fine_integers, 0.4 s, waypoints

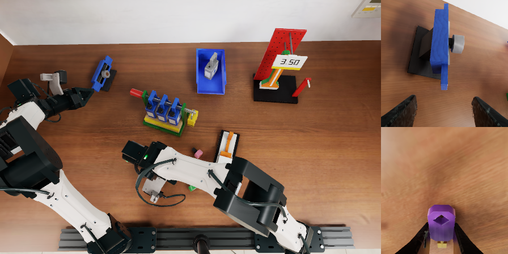R 215 111 13, 15 -8 -99, 49 87 0, 21. L 484 418 72, 71 -48 -52, -21 -84 50, 54. Camera 56 36 790, 37 1 -93, -1 -100 -1
21548,11057,1349,7517,28763,-625,2126,48381,41818,7234,23321,305,10736,5376

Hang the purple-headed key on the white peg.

23404,6598,9081,11059,27565,3006,775,48385,41821,7273,23321,300,10745,5296
